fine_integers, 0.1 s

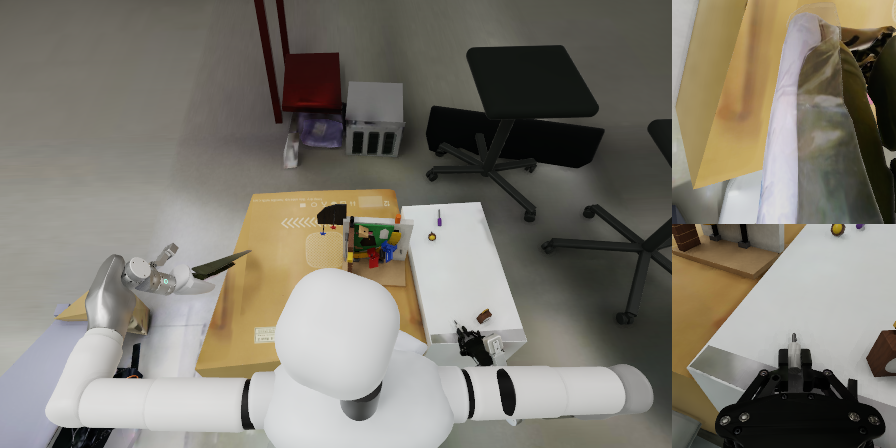R 265 -354 19, 90 36 -25, 38 -93 1, 11. L 384 417 113, 19 -48 -86, 19 -84 51, 70. Camera -160 33 1250, 56 -1 -83, -4 -100 -1
26479,-35355,1882,-22708,-4527,-17701,1074,38371,41741,11306,25917,3258,1837,7040

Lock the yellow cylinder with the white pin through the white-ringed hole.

27141,-33902,4258,-21833,-5291,-17811,0,38376,41760,11297,25911,3275,1837,7040
